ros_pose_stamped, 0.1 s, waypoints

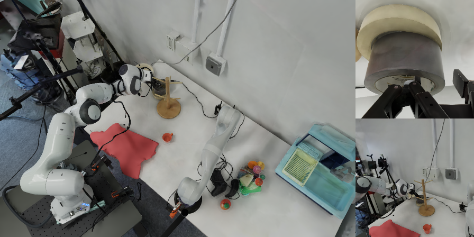R 798 351 62, 61 -10 -79, 16 99 0, 49. Camera 256 -511 1484, 29 35 -89, 77 -64 1
pose: {position: {x: 0.7977, y: 0.3513, z: 0.0616}, orientation: {x: 0.078, y: 0.943, z: -0.026, w: 0.323}}
gripper: {position: 0.0489}

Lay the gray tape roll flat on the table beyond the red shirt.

pose: {position: {x: 0.7955, y: 0.3524, z: 0.0623}, orientation: {x: 0.078, y: 0.943, z: -0.025, w: 0.321}}
gripper: {position: 0.0085}
